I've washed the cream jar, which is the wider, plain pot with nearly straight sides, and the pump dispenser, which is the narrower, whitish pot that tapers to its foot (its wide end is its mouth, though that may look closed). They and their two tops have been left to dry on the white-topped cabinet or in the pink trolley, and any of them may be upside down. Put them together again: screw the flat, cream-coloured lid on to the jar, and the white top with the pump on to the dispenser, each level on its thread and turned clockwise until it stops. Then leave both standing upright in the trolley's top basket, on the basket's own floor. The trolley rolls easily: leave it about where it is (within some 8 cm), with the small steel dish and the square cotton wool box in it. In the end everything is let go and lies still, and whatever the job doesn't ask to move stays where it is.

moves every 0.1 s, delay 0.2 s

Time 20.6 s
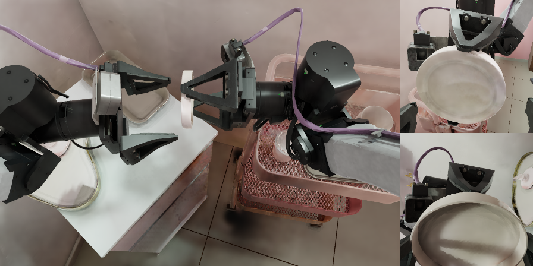C567 R489594307400498500498597522086 L487592306599502515515500401090

L513497508
L511497508
L507498508
L504499508
L504498508
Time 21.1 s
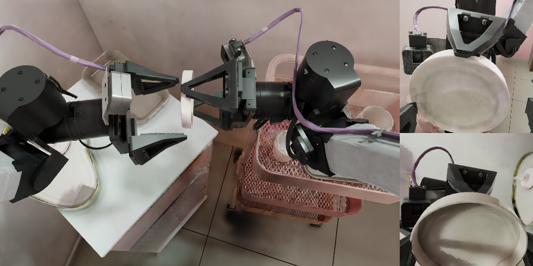C567 R489594307400498500498597522086 L490592306599502515515500401090

L504498507
L504498507
L503499505
L501500503
hold
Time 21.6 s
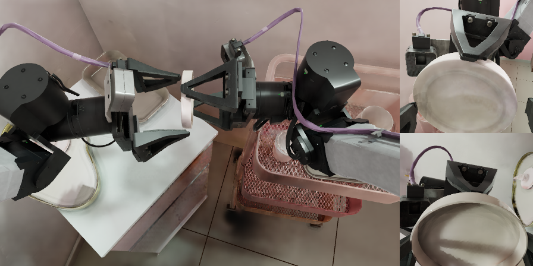C567 R489594307400498500498598522086 L491592308599501517517501401090

hold
hold
L500500504
L501500507
L500500506
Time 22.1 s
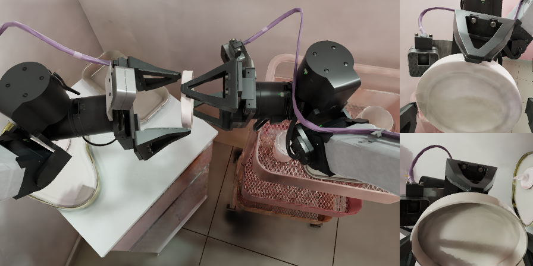C567 R489594307400498500498598522086 L491592308599502517517500401090

L499500504
L498500503
L499500503501502500500
L500500503501504500500
L501500503500506500500
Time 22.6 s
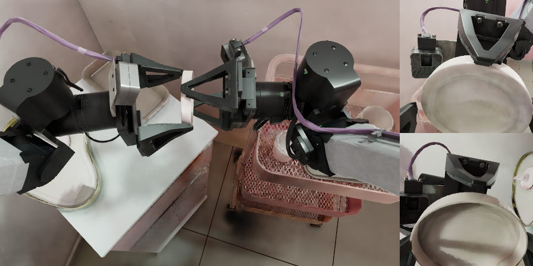C567 R489594307400498500498598522086 L492592310599502517517500401090

L501499502500507500500
L500499501500508500500
L500500500501510500500
L500500498501510500500
L499500496500509500500
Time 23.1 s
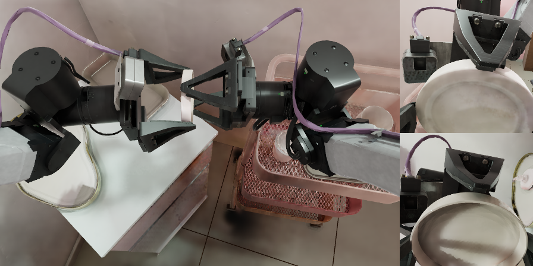C567 R489594308400498501499598522086 L494591310600502507507500400090

L498500496500506500500
L497500497500504500500
L497501499
L496501500
L496501500
